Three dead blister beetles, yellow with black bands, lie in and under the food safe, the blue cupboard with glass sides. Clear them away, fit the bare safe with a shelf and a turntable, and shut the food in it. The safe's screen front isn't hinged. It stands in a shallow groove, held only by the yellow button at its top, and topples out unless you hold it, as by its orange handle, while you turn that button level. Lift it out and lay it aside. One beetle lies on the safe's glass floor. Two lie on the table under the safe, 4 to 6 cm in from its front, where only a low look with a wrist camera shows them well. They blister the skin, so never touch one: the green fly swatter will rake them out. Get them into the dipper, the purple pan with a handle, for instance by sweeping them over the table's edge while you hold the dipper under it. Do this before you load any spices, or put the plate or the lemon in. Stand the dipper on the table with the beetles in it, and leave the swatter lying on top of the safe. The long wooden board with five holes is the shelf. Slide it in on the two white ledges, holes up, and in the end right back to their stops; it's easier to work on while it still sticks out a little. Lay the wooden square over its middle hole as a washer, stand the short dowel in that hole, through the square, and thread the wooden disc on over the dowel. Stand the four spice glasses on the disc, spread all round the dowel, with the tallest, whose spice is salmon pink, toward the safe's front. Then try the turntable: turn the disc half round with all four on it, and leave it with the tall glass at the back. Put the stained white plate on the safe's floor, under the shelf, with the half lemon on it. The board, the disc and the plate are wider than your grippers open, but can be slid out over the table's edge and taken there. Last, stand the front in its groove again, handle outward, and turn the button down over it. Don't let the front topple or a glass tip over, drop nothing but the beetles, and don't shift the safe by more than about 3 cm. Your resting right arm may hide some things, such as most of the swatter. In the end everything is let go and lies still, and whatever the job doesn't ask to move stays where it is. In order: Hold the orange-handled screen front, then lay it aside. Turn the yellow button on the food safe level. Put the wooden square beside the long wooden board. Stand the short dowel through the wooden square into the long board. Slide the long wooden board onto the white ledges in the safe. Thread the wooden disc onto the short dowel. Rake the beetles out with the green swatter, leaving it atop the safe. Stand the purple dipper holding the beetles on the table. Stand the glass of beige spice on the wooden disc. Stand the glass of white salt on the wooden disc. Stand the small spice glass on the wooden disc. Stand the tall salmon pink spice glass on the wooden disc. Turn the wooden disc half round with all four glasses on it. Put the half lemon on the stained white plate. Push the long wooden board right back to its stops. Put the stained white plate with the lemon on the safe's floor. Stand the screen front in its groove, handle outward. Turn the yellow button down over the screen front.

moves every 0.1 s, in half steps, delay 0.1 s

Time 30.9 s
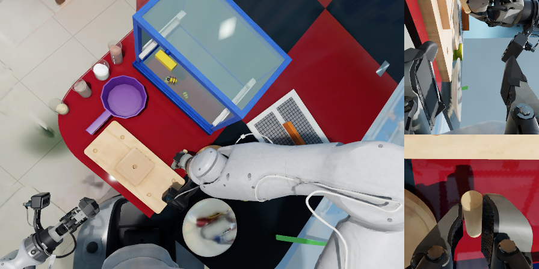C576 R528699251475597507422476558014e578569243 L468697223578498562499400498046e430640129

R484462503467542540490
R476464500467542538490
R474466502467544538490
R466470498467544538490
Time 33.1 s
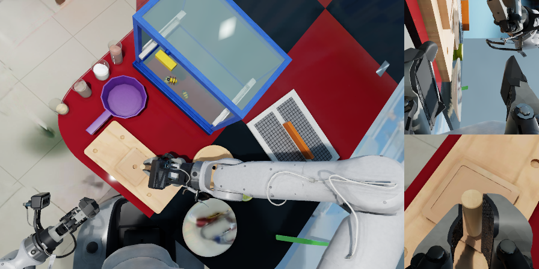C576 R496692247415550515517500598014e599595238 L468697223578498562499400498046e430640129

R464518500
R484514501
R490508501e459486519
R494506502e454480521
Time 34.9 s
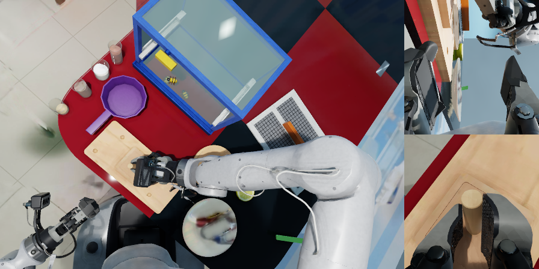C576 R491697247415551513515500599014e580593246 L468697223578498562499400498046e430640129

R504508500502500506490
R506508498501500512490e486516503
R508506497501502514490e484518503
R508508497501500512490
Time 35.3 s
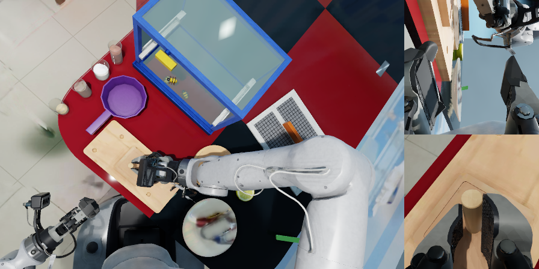C576 R492698248412545514516500599014e579596246 L468697223578498562499400498046e430640129

R508508497501500514490
R508506497501500514490
R508506497501500512490e490522499
R508504497501498512490e453512509
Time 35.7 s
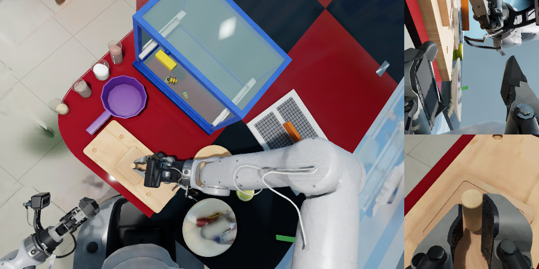C576 R493699248408536515516500599014e578600246 L468697223578498562499400498046e430640129

R504506496502498506490
R500508494
R500502496
hold
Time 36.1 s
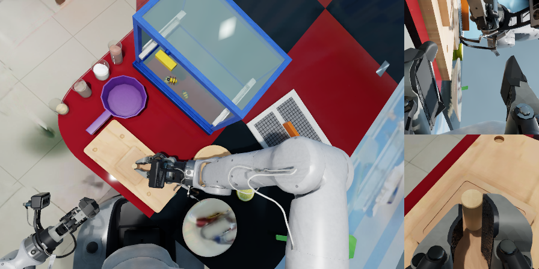C576 R493699247406532515515500599014e573601247 L468697223578498562499400498046e430640129

hold
R500498496 L503520482496506500500
R498496494 L506540464494512500500
R497496490 L507552454498512500500
R495498484498496500490 L507550454504510500500
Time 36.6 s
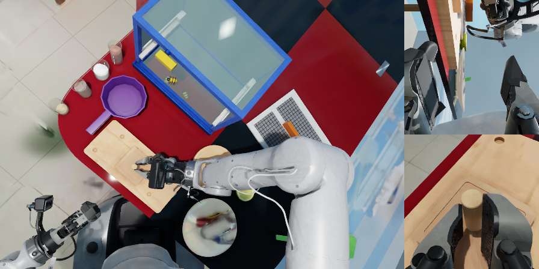C576 R493699247406532515516500599014e573601247 L469702218581499558499400499046e429641130

R490500473498490500490e472496504 L504532472502506500500
R486500465500488500490e464496506 L500512494
R485500459500486500490
R485500459498486500490 Le486498501
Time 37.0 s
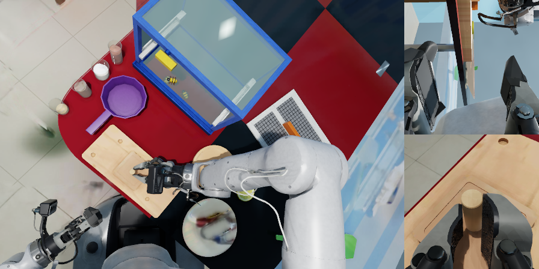C576 R492699242406532510510500599014e569600248 L469707213583498556499400498046e427643133

R485498459498486500490 Le484496501
R485498459498486500490
R487500459500486500490
R487500459500486500490
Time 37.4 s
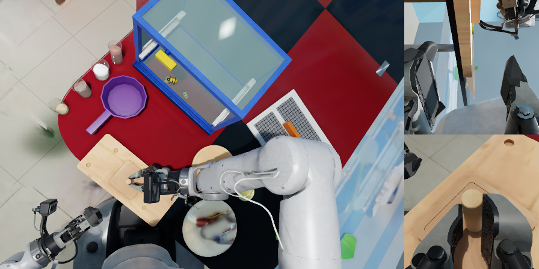C576 R489698236405532502502500600014e565600248 L470707213583498555499400498046e426642133

R488502465500490500490e470500500
R490502471498492500490e472500500
R495502482498496500530
R499500490498498500530
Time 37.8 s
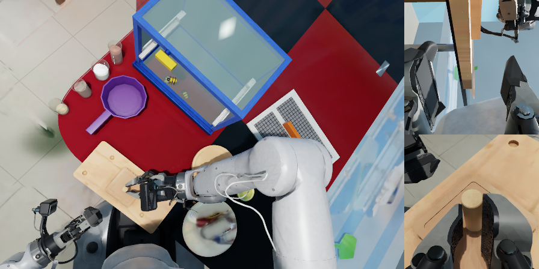C576 R487699231405532496496500600016e561600248 L470707213583498555499400498046e426642133

R500500494500498500524
R500500496500498500506
R498498498
hold
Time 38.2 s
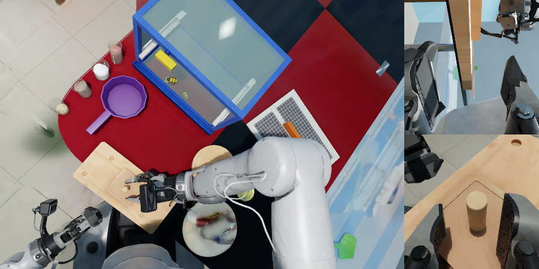C576 R487698230405532495495500600042e561599248 L470707213583498555499400498046e427643133

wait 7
R514494499 L516504507500498500500
R526486502 L529510516500494500500
R559474510496506496500 L550512529500494498500
R585464516494510494500 L559512540500494498500
R608472529483526481500 L554506538
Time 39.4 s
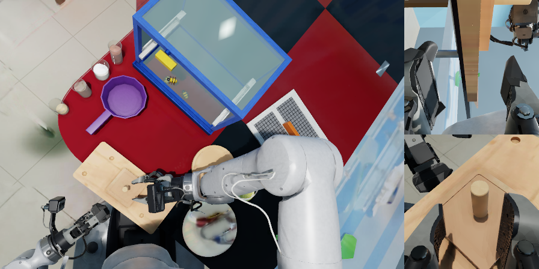C576 R494695230406533496496502600042e565594248 L476709217581498558499400499046e431644134

R615484542474540468500 L540500531
R617492544472546464538e584420478 L519500517502500500460
R615496542472548466538e586428470 L507498509502500500460e520504503
R616504540472552470527 L502500502500500500466e516502501
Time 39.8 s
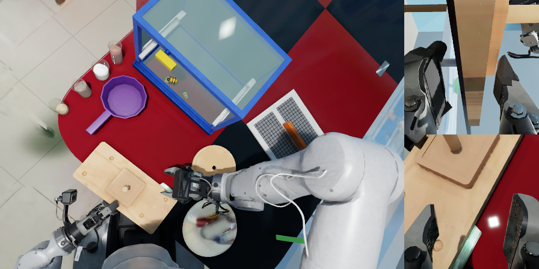C576 R517692236416553511523518596063e577580246 L483710221581497559498400498025e436646137

R614510536472550472508 L500500504500498500485
R612516532472550472500 L498500502500500500485
R612520532474550472500e555462464 L498500502500500500485
R612522528474550472500e557466462
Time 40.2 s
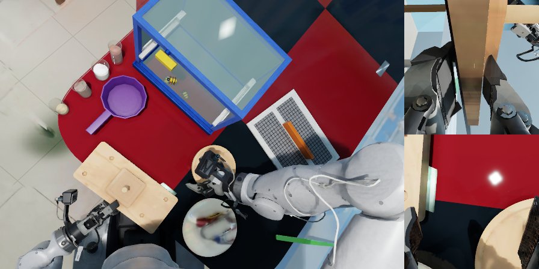C576 R542696241439576524562527573080e588569240 L483710221581497559498400498016e438647137

R612520530474554474500
R606516527476548474500
R605512525478544472500
R577506523485532479500e519480479
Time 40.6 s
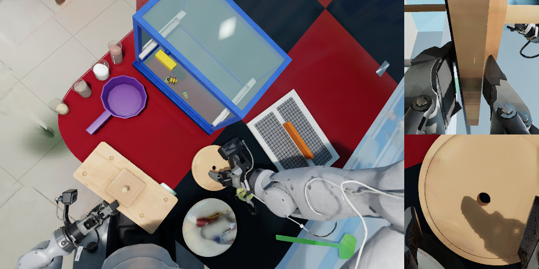C576 R563699245464590525588524542080e594564235 L483710221581497559498400498016e438647137

R549502517493520487500e521488481
R523500512498512496500
R510500505
R506502502
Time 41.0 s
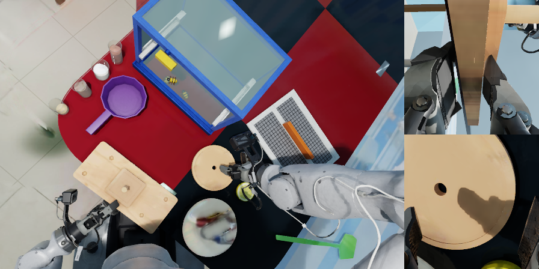C576 R569699247471592525592520534080e596562233 L483710221581497559498400498016e438647137

R506502500
R506502500
R504502500
R504502500
R504502500
R504502500
R504502500
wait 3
L504486504
L506470506
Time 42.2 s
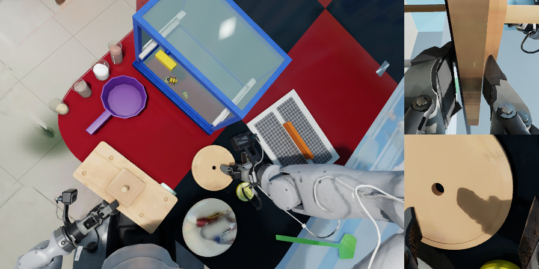C576 R569699247471592525592520533080e596562233 L483709222581497559498400498016e438646136

L515436511
L521414515
L522400526
L524402530504502500490
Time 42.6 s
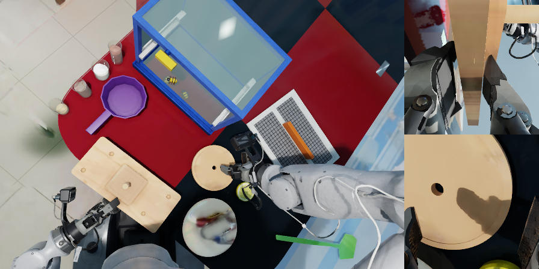C576 R569699247471592525592520533080e596562233 L485696226580499559499400500016e440643132

L526410566506508504490
L525420600508514507490
L528420622513514511490
L536422621513512515490
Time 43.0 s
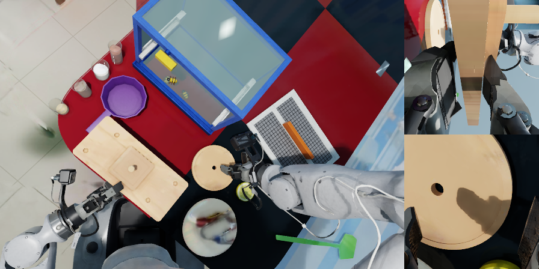C576 R569699247471592525592520533080e596562233 L488683240583502555503400499016e441644134

L546422617517506519490e517544577
L552422618522500524490e526538582
L558426614525498520490
L561428608527498516490
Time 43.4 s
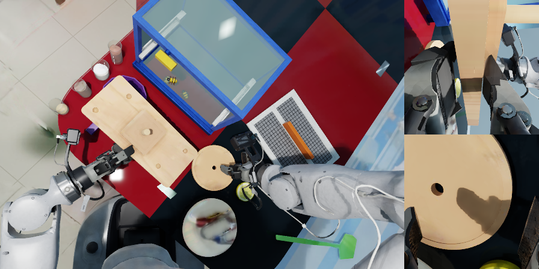C576 R569699247471592525592520533080e596562233 L495672264583511554520402490016e443653149

L551454574518500507490
L541474541508502499490
L523494514
L514490503
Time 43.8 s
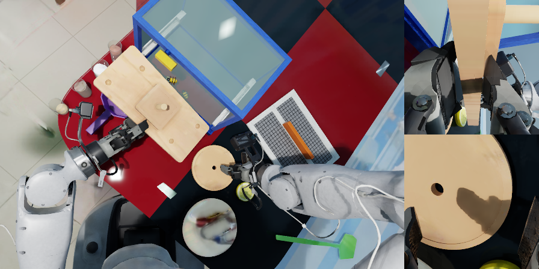C576 R569699247471592525592520533080e596562233 L503666277582511557525405482016e447656160

L508490499
L508490499
L508490499
L508490499
L506492498
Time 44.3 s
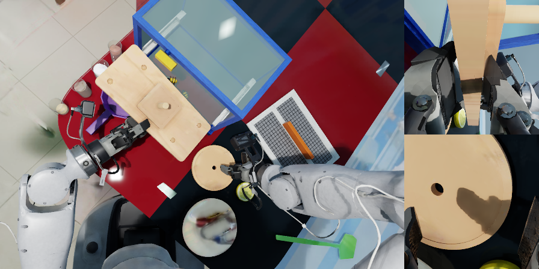C576 R569699247471592525592520533080e596562233 L504665277582510556525405482016e447656161

L502496498
hold
hold
hold
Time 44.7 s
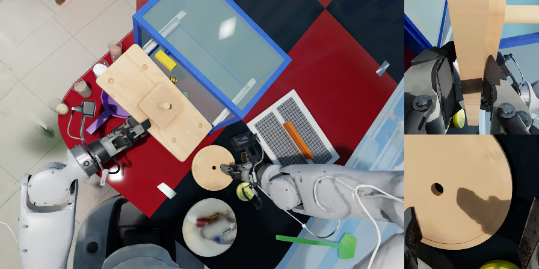C576 R569699247471592525592520533080e596562233 L504665277582510556524405481016e447656161

hold
L502504502
L504510504
L506512506
L508512507
L508512507
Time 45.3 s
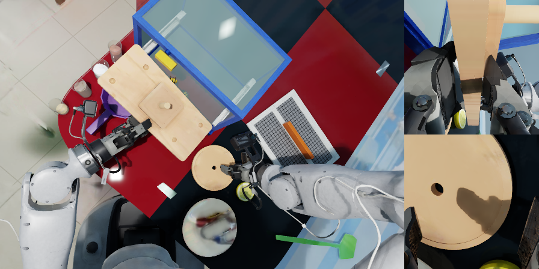C576 R569699247471592525592520533080e596562233 L505666278582510556524405481016e447656162

L506512506e485502507
L506510504e484502505
L508508505
L509506509
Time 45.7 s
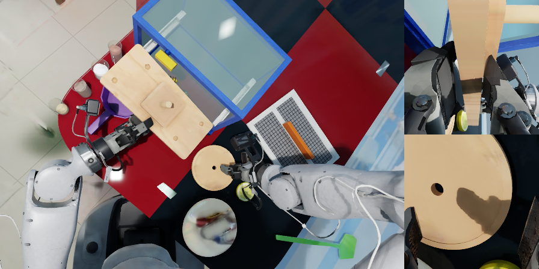C576 R569699247471592525592520533080e596562233 L506668279582510556524405481016e446657163

L507502511
L507500511
L509500511
L509502509
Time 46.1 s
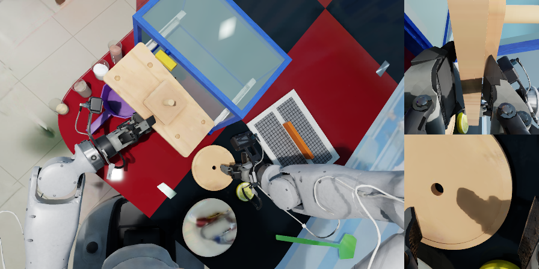C576 R569699247471592525592520533080e596562233 L507669281582509556524405481016e446657165

L509502509
L509502511e491502511
L505500508e489502509
hold
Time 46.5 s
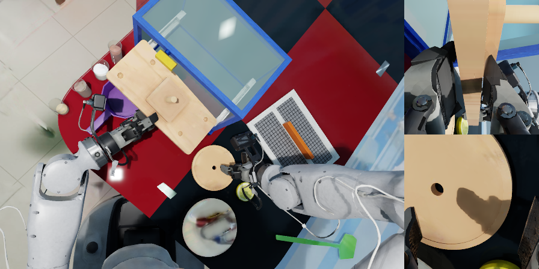C576 R569699247471592525592520533080e596562233 L509669282582509556524405481016e446657167

hold
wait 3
L502508502496500498490
L504518504491500491490
L504524504487500487490
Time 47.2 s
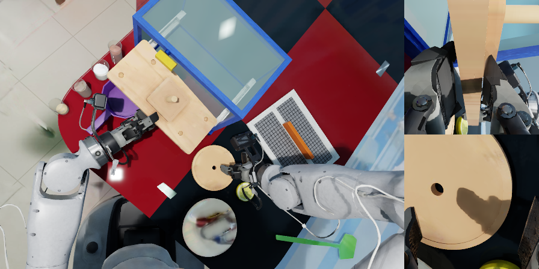C576 R569699247471592525592520533080e596562233 L510670283583509555521404484016e446657168

L504528506487500485490
L503528508487498485490
L503528508487498485490
L502526506487500485490e497502516
